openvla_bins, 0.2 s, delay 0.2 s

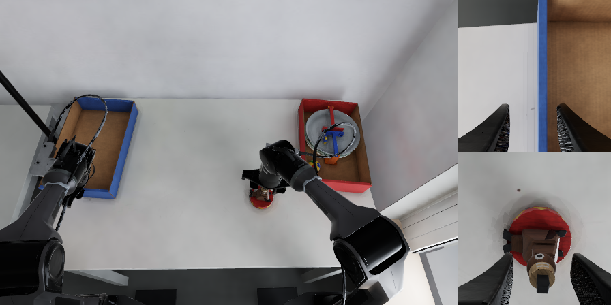R 103 104 831, -5 47 88, 99 17 -4, 49. L -416 94 790, -43 41 80, 5 -88 47, 40. Camera 850, 3 -48 -87

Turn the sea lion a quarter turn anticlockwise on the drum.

128 128 128 129 128 128 132 128 128 128 128 128 128 109
